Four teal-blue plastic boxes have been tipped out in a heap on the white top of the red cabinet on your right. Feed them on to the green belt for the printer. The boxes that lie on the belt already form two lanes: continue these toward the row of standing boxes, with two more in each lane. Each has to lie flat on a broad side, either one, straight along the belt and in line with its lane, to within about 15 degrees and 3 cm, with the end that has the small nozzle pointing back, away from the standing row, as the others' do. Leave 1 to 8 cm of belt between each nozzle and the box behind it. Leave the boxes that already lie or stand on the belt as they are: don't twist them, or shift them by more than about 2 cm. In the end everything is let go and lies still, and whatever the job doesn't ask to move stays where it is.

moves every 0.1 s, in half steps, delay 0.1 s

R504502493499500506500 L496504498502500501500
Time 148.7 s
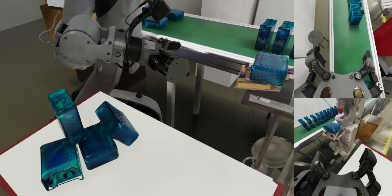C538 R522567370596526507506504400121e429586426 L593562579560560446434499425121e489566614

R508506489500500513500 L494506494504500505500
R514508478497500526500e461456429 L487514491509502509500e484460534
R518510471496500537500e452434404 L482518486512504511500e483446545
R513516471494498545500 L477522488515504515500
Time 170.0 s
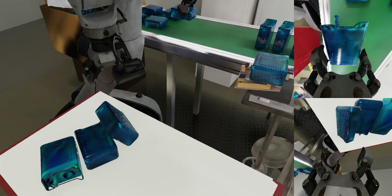C538 R470591375501600501414502449108e421474403 L545601559474596510553506584102e541468577

R493520496 L499514515500506496490
R496522495 L500518513501506494490
R495522497500502500500 L498518512501506494490
R496518500 L495514509500506496490
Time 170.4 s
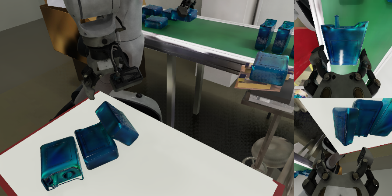C538 R469595374501600501414501449108e421475401 L546604561479597511558503582102e541469577

R496514500500502500500 L497512510
R496512498 L498510508501504498490
R496512498498502499500 L498510508500504496490
R498512499 L498510508
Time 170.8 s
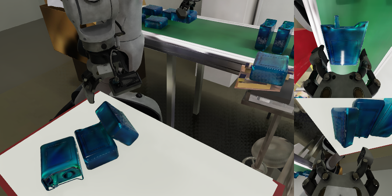C538 R468597374501600500413501450108e421477400 L546607562482598512560501580102e542470577

R497512501 L496510507501502498490
R500508500 L498506504
R498504499 L496502503
hold
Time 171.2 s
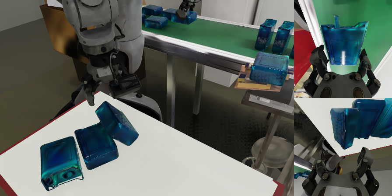C538 R468598374502600500413501450108e422478399 L546608563483598513561500579102e543470577

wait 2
R502522496 L499506502
R505540491 L499510502
R503558495 L497516501
R501568498 L497520501499500502490
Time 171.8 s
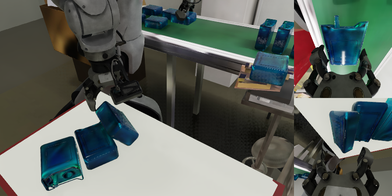C538 R469605372502600499413501450108e423482395 L545610564483598513561500579102e544472577

R500562504 L496522500
R499550506 L498522499497500501490
R501532503 L498520499
R498522504 L499520497
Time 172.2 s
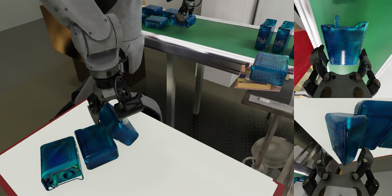C538 R469615372502600500413501450108e425488389 L545614564483598512561501579102e547475577

R508510506 L499522497
R515504510 L501522498
R525494513 L500520500
R526490516 L501518498
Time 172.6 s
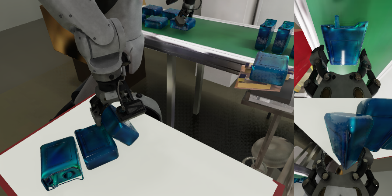C538 R470616373501600500413501451108e425490388 L545617564483598512561501579102e549478576

R526488516 L499516497
R526488516 L499512497
R517488511 L501508498
R508488506 L501506498
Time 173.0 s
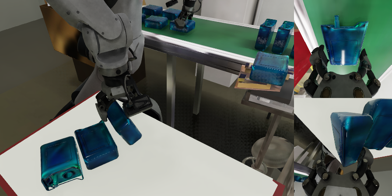C538 R475614375501600500413501450109e425491388 L545620564482598512561501579102e551481576

R504492502499502502460 L502502496500500500519
R504496500499502502460 L501500498499500502519
R505498503501500498460 L501500498500500500517
R501500503501500498460
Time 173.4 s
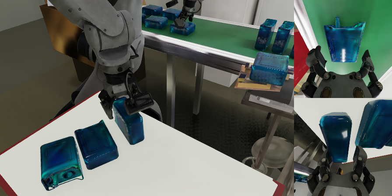C538 R475613375501600499413500451067e425490388 L545621564482598512561501579120e551481576

R499500502500500500460
R501500503502500501460
R501500503502500501460
R500500500500500500460
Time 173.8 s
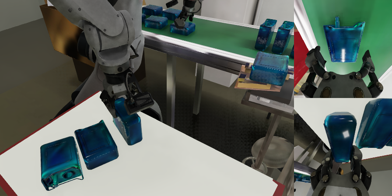C538 R475613376501600500413500451052e425490388 L545621564483598512561501579120e551481576

R500500500500500500460
R500488500 L500484500
R500476500 L500468500
R503456499 L504444500
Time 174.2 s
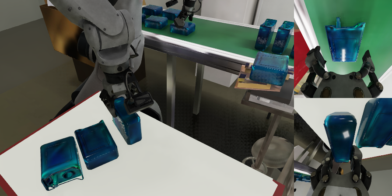C538 R475611376500600500413500451052e425488389 L544618564482598512561502579120e549478576

R504444497 L504430502
R503438495 L506420501
R503436495 L506416501
R503458495 L508448502
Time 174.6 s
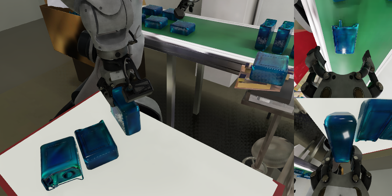C538 R475600376500600501413500451052e423483394 L544603564481598512561502579120e541469578

R503482495 L508482502
hold
hold
hold
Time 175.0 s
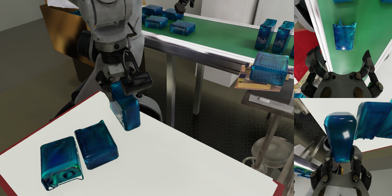C538 R475598376500600500413500451052e422480396 L545601564482598512561502579120e536464579

R506492506502498496490 L501490494
R510484512505498496490 L502482483497500501500
R518480526508498493490 L504474459495500502500
R528478537510496490490 L505472444
R531480544513494489490 L509474432496498500500
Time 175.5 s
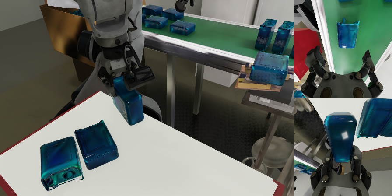C538 R478594381505600506414507450052e421480397 L544597557481598510560504580120e535463578

R531484544514494487490 L509476432
R533488545514494487490 L509480432495500502500
R531490548516496488490 L506482430495500502500
R532492551516494486490 L506484430495498502500
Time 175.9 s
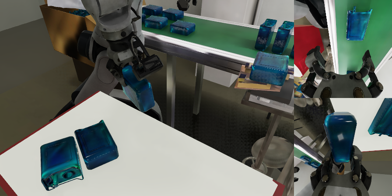C538 R484592390513598517417520448052e418481398 L546592543480598506559507581120e535462574

R533492549516494486490 L503484431495498502500
R531494548516494486490 L505484432494498503500
R531496548516494486490 L504484429494500503500
R530496550519494485490 L506486430495498502500
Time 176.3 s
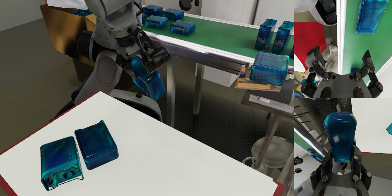C538 R491590400522593528422534447052e417484397 L547589530477597502557512581120e537463570

R532496551519494485490 L503486431495498502500
R532498551518494487490 L503486431495498502500
R532498551519494485490 L502488428495500502500
R532500551519494485490 L502488428494500503500
